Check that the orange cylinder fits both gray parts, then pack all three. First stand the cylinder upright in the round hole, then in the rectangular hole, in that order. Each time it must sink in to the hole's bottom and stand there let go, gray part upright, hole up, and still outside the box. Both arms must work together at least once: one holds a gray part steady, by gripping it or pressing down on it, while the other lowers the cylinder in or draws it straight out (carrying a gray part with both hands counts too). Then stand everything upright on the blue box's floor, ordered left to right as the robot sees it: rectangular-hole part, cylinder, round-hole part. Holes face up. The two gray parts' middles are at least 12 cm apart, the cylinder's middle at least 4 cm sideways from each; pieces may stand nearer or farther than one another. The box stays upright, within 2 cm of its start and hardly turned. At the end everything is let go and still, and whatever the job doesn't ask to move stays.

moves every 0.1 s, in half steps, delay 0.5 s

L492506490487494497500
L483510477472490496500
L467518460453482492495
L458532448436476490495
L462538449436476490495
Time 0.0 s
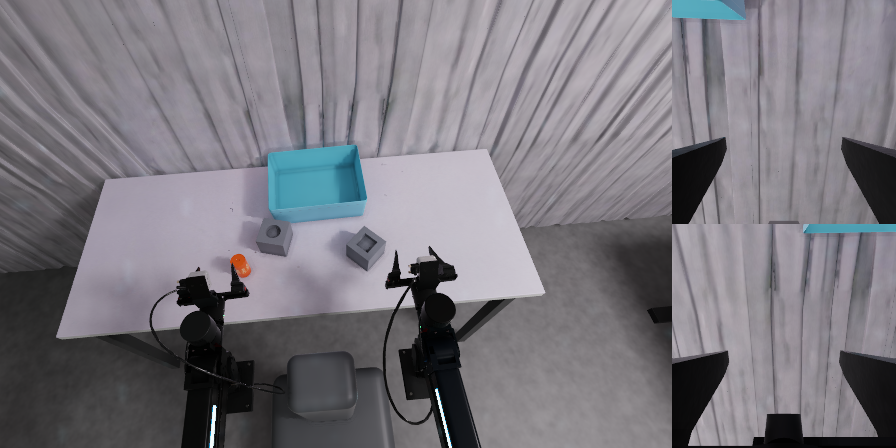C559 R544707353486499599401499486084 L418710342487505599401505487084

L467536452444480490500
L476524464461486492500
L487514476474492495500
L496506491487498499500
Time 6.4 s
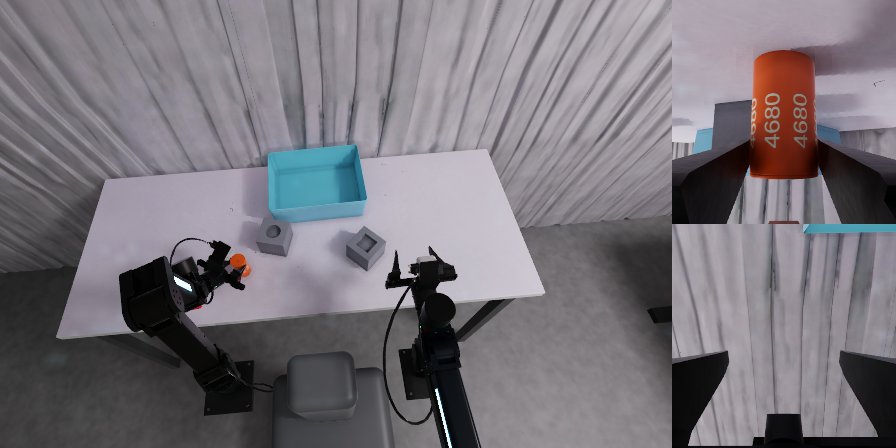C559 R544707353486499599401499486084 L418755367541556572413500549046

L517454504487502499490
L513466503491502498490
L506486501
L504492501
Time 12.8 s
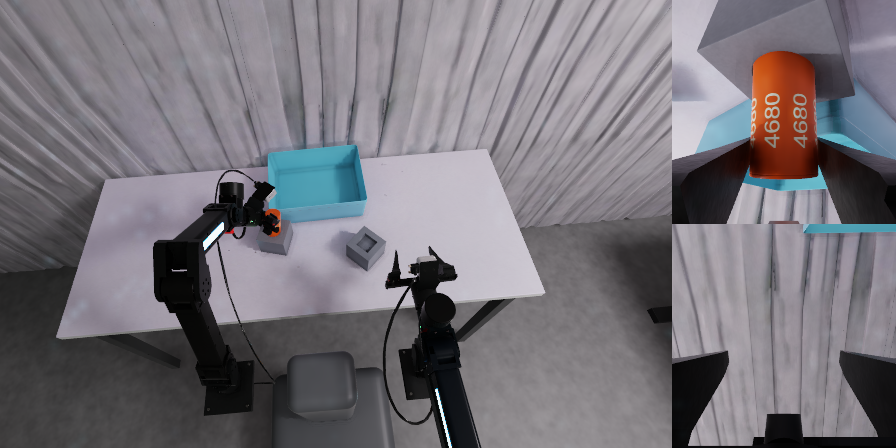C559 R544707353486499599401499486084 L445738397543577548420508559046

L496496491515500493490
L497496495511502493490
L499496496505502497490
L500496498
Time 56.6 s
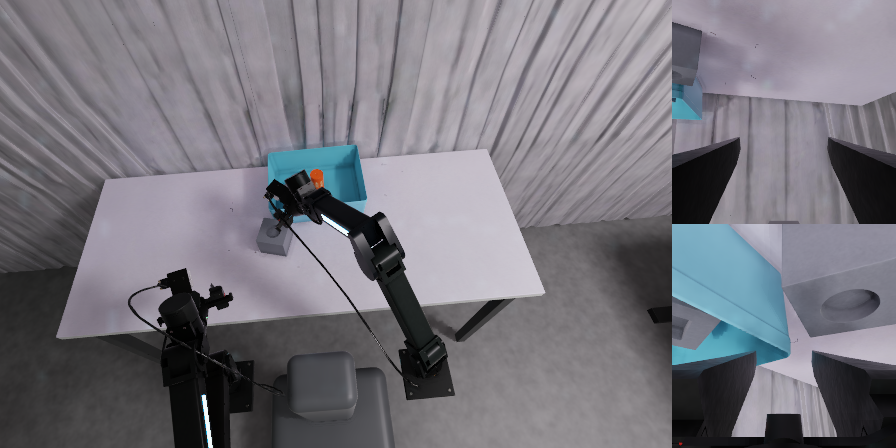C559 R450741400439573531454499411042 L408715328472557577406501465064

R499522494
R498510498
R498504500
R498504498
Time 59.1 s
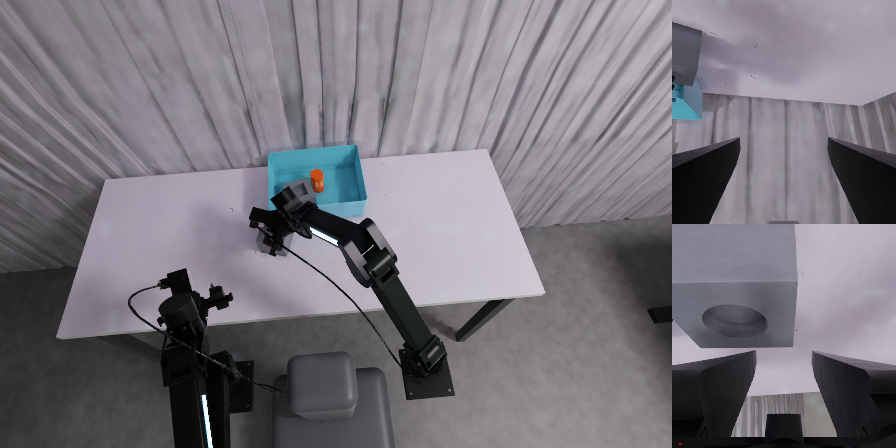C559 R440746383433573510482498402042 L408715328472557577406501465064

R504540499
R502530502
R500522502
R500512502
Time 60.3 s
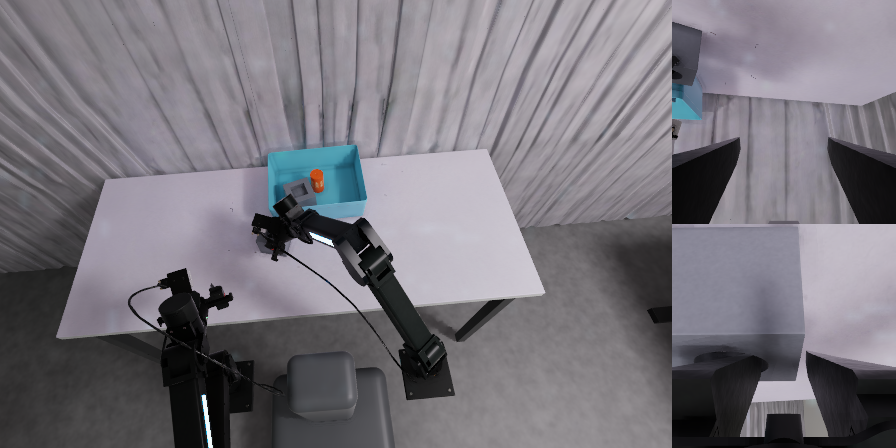C559 R440755383432573511483498402029 L408715328472557577406501465064

R513454487
R518420480
R515390484
R507366492507506505490
R503360497505514503490
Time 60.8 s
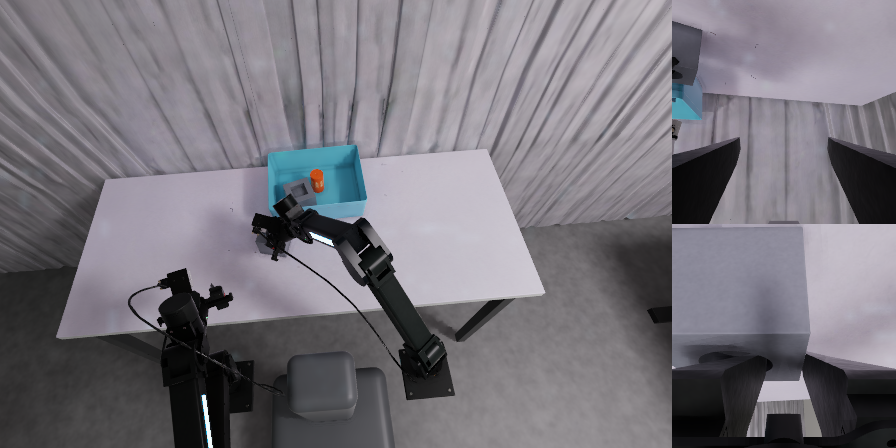C559 R440755383432573511483498402026 L408715328472557577406501465064

R520372526504530501490 L492504508509496504500
R538388551504542501490 L485508516518494508500
R571434589504558499490 L479512523525494511500
R591470613504568499490 L475508528529494512500
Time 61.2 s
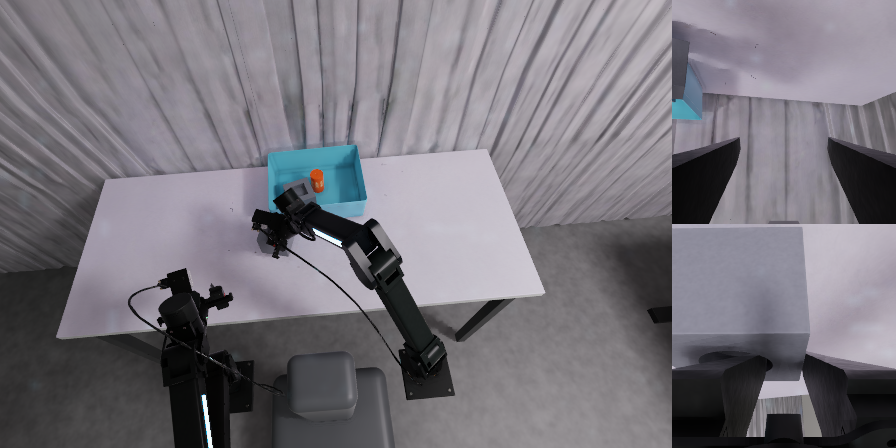C559 R444742379434575509482496402026 L408715328472557577406501465064

R600490627504572501490 L475506528532494513500
R599490630507572503490 L476504530534496513500
R594488627507570503490 L480500523527496510500
R596486626508570500490 L489496517521498510500
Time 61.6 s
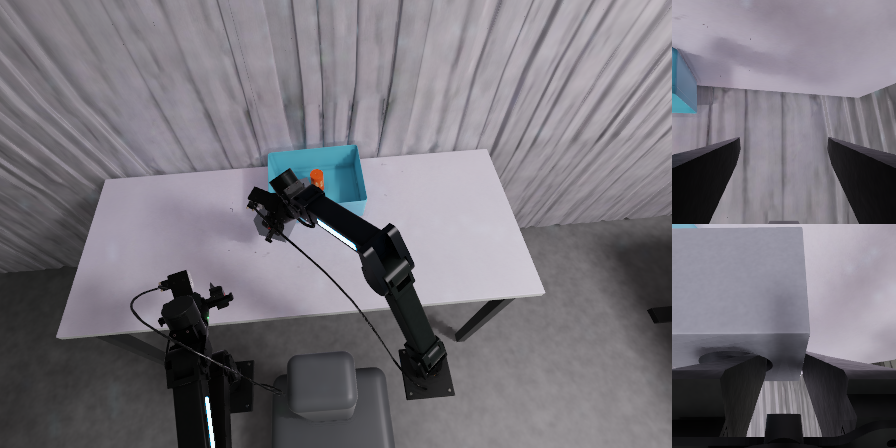C559 R447722384437574522464496407026 L406717330468551580407501463064

R594488620508568500490 L496494511511500506500
R597492614506566499490 L499496504
R582492594506556499490
R570490577506548499490
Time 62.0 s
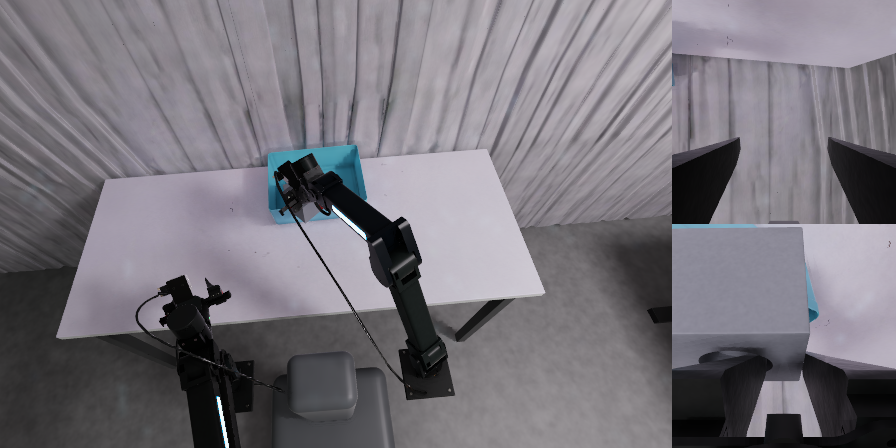C559 R465722406454576546427497432026 L401721334461533586409501458064

R549486553505534497490
R536486535503524497490
R523486520503514497490
R517486511505508497490
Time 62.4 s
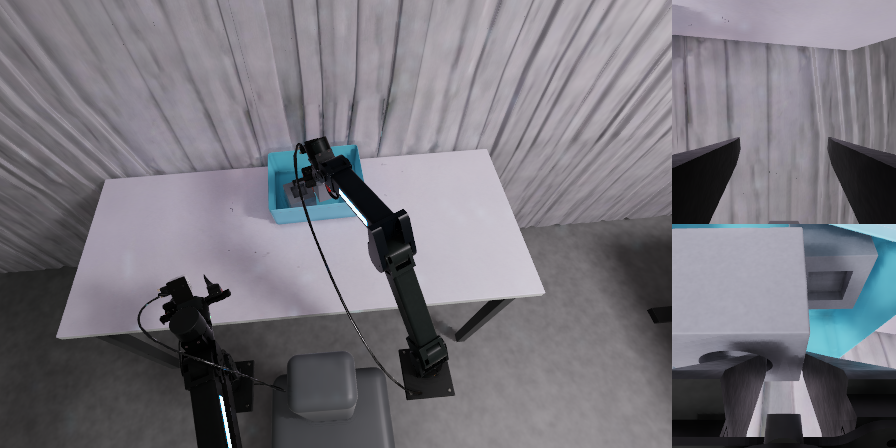C559 R481723427476575561406498466026 L401720336460526588409502458064

R514484509507506496490
R512482510507504496490
R511474512510504498490
R511474512510504498490
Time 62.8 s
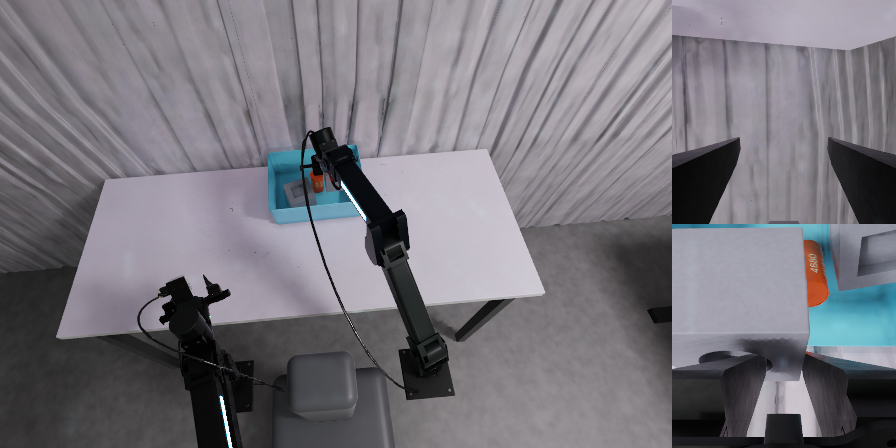C559 R488724436488576564401498484026 L400720336459526588409501458064

R511474512510504498490
R511472512510504498490
R511472512510504498490
R510472510510504498490
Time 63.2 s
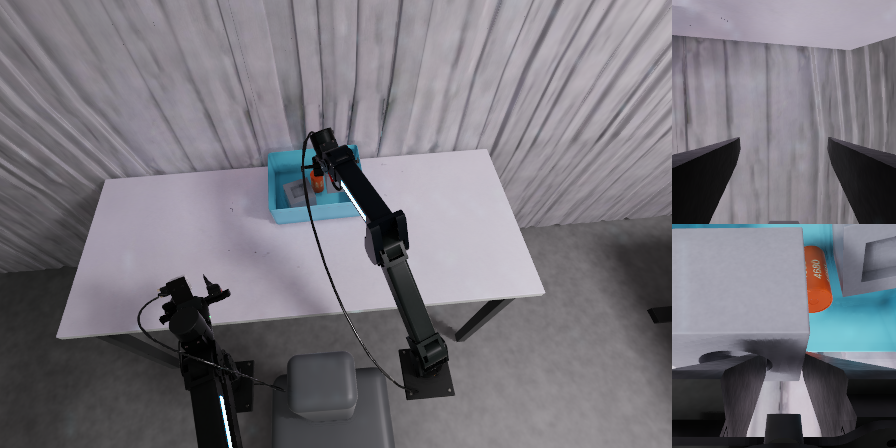C559 R489726436488577563401498484026 L400720336460526588409501458064

R510472510510504498490
R511472512510504498490
R511470512510504498490
R511470512510504498490
R511470512510504498490
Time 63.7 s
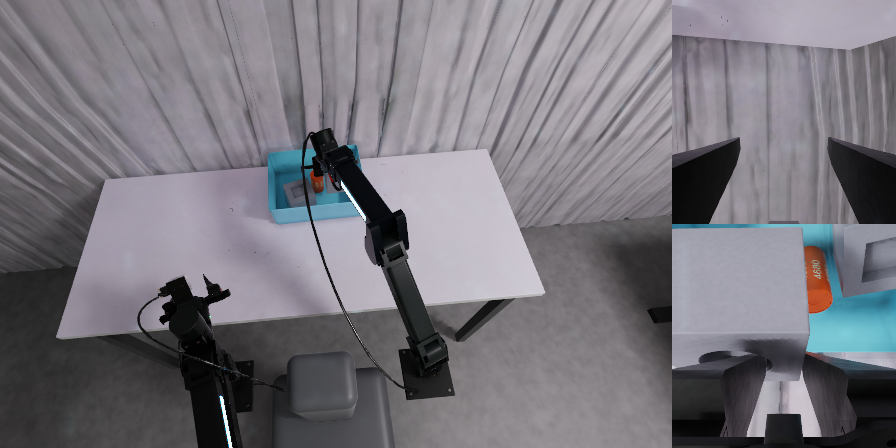C559 R489726436488577563401498484026 L400720336460526588409501458064

R511472512510504498490
R511472512510504498490
R510476510508504498490
R510478508507504496490
R510480508505504497490
R508482507505502497490
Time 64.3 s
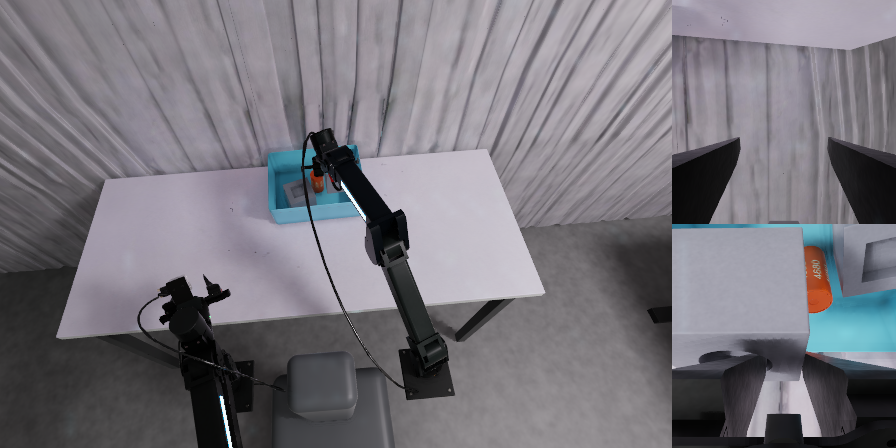C559 R489726436489576563401498485026 L400720336460526588409501458064

R508488507506502499490
R507494505
R508486507
R506478509506502499490
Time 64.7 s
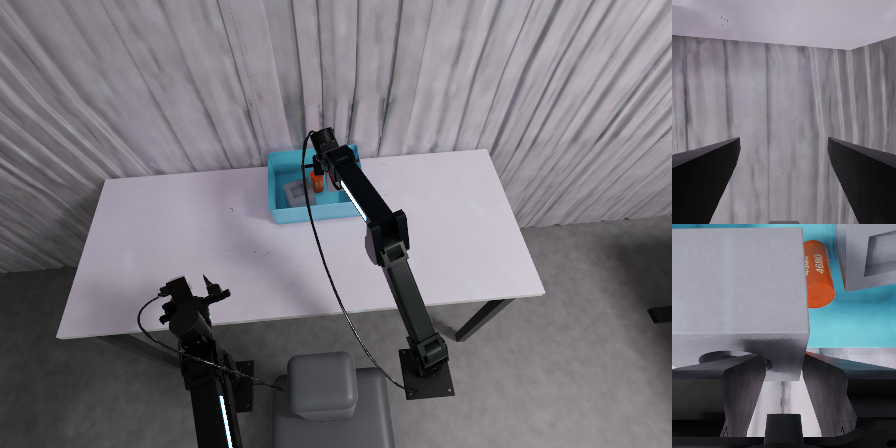C559 R489724437489576565401498485026 L400720336460526588409501458064

R506478509506502499490
R506484507506502499490
R507496505
R507494505
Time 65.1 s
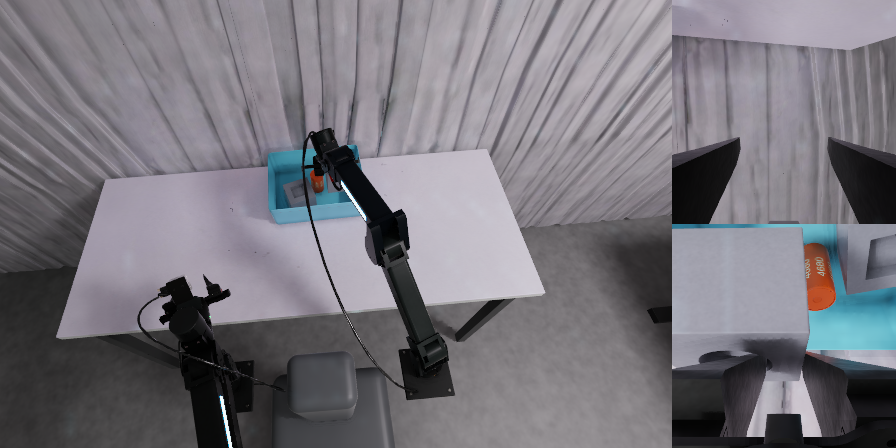C559 R489725436489576564401499485026 L400720336460526588409501458064

R506486507506502499490
R506484507506502499490
R506482507506502499490
R506482507506502499490
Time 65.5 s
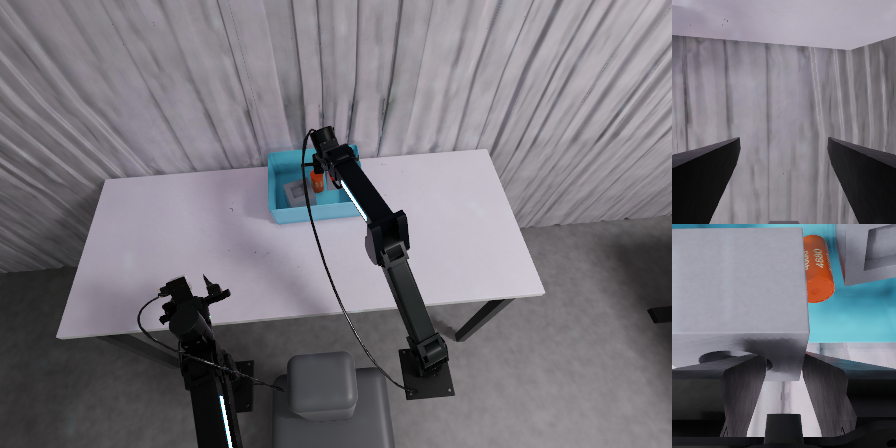C559 R489724437489575565401498485026 L400720336460526588409501458064

R508508507506502499490
R510534506506502499490
R510568508506502499490
R509586512506502499490
R507572515508502500490
R505556515510502500490
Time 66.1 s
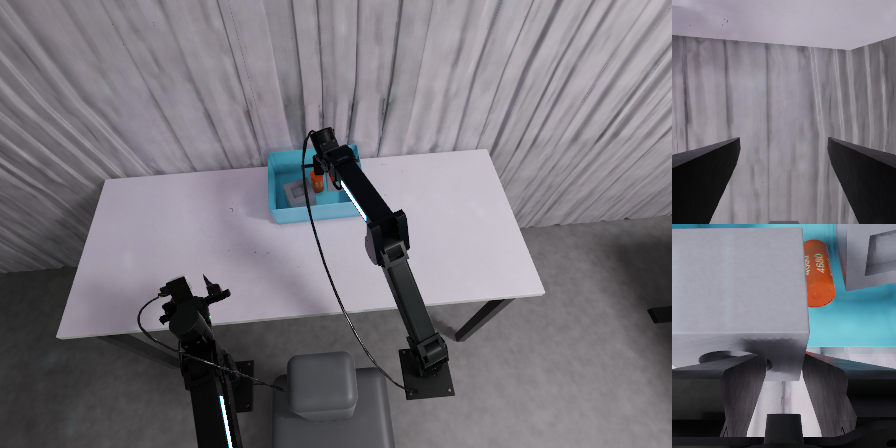C559 R489725436489576565401498485026 L400720336460526588409501458064

R505542513508502500490
R505534511506502499490
R505526511506502499490
R504522509506502499490
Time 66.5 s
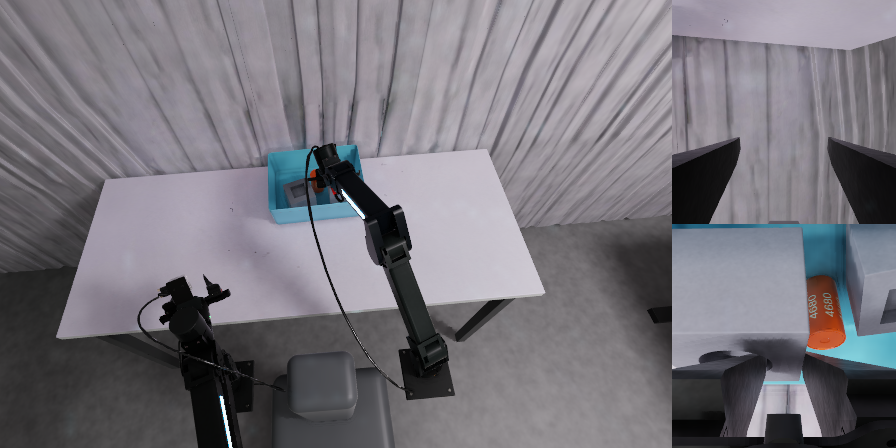C559 R491741435490577564401499486026 L400720336460526588409501458064

R506514509
R506506507
R505506505503502497514
R507506503502502498511
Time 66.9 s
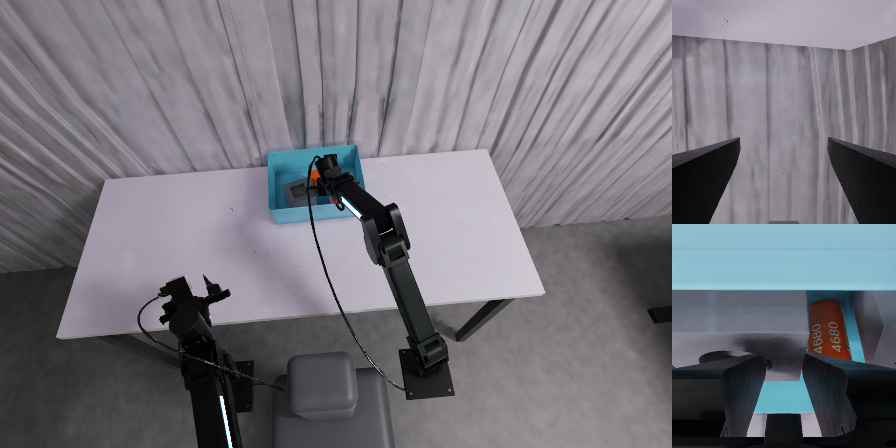C559 R491751436490576565401498486026 L400720336460526588409501458064

R507504503502502498508
R506508499
R508510498
R508510498
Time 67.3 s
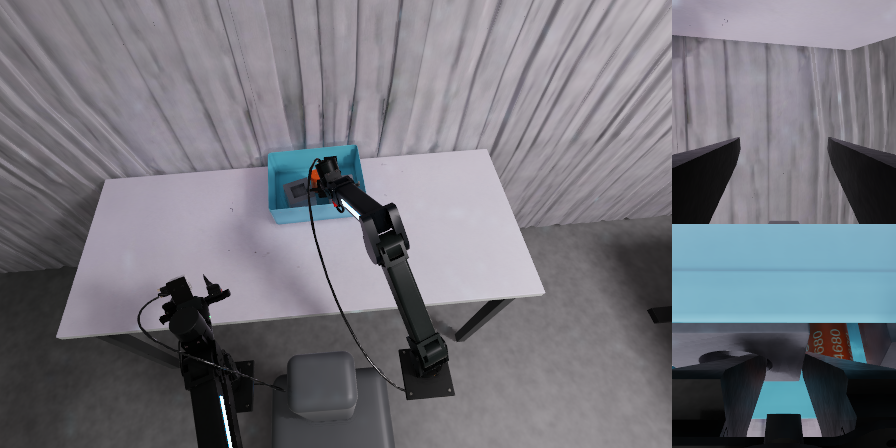C559 R491753437489574566401499486026 L400720336460526588409501458064

R507510496
R507510496
R507510496
R507510496
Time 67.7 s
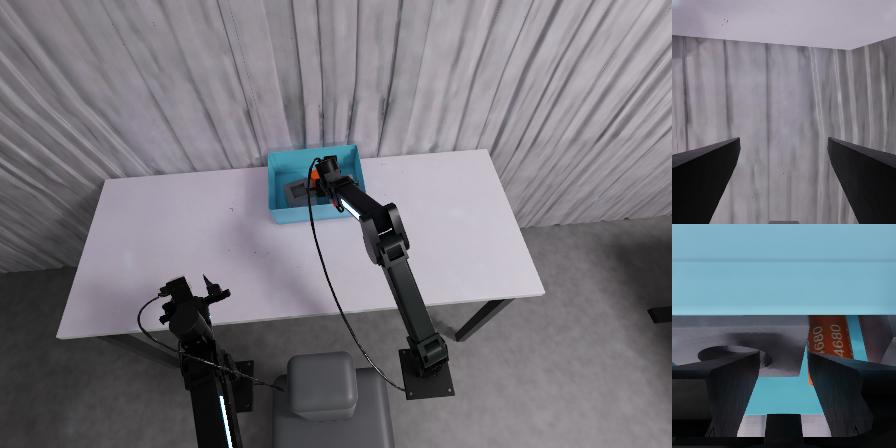C559 R491752437489573568401498486036 L400720336460526588409501458064

R508510498
R507508496
R508508498
R508508498
R508508498
R507508496
R507508496
R508508498
R508508498
R507508496
R507508496
R508508498
R508508498
R508508498
R507510496
R507508496
R505508497
R505508497
R505508497
R505508497
R505508497
R505486497
R503462497
R508426488500500500505
R510398479502500502505
R519396457502500502513
R526410435500500500511
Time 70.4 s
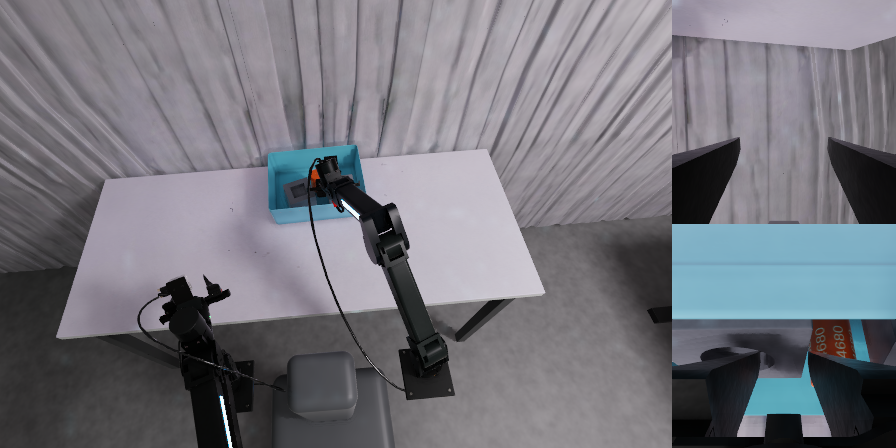C559 R491753437490573567401499486036 L400720336460526588409501458064

R525430437498500498512
R519438449500500500508
R513460464500500500506
R507474476
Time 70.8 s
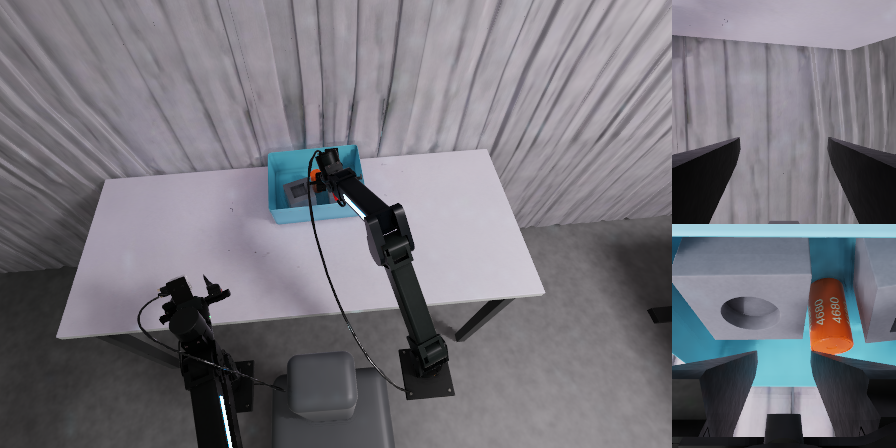C559 R493739434490573567401499486043 L400720336460526588409501458064

R501486487
R498492492
R497494497
R500494498
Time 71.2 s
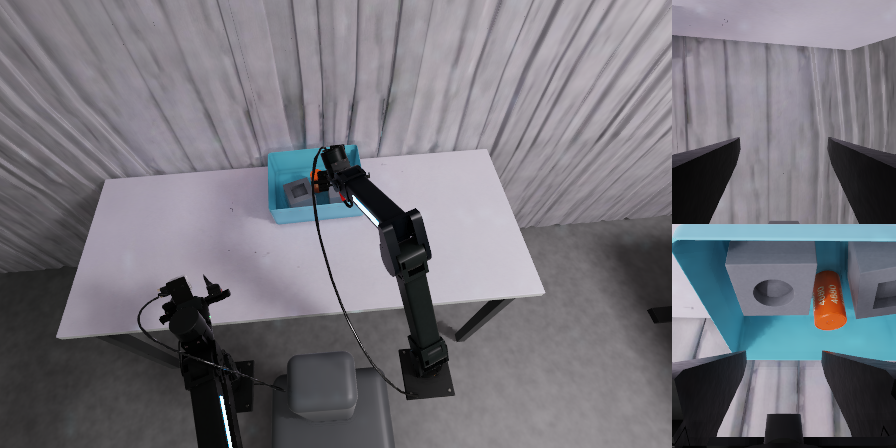C559 R497726424491574567401500486057 L400720336460526588409501458064

R500494500
R500494500
R500496500
R500496500
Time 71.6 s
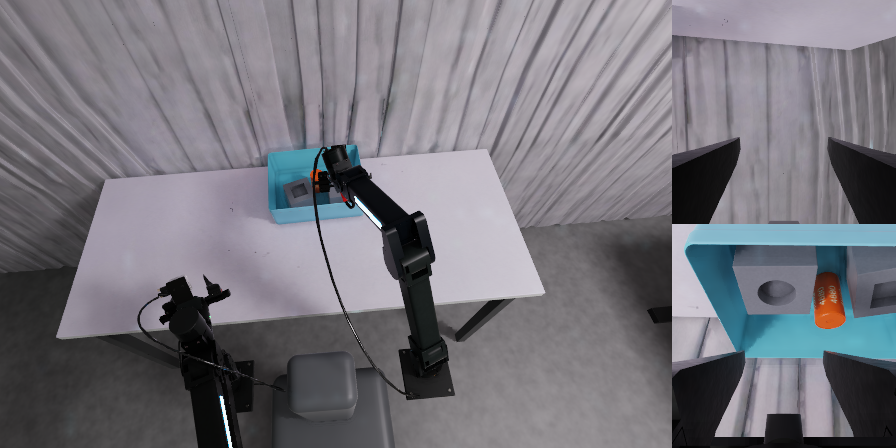C559 R498724421491574567401500486059 L400720336460526588409501458064

R500494500
R500494500
R500494500
R500494500
R500494500
R500494500
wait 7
